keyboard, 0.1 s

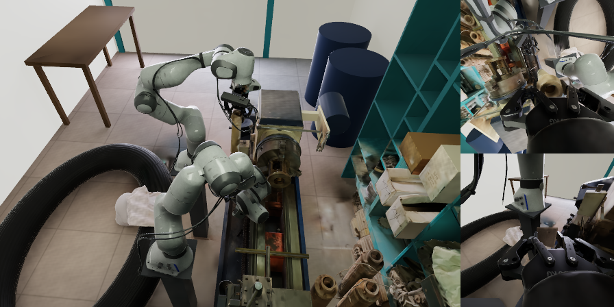R -11 1313 998, -48 37 79, 86 3 51, 49. L 31 888 1096, -10 100 -3, -92 -8 39, 61. Camera 1706, 0 72 70, 100 0 0

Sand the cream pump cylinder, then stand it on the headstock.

R> a3 f6 s4 k3 q1 l1 x41 L> d3 r14 w5 x39
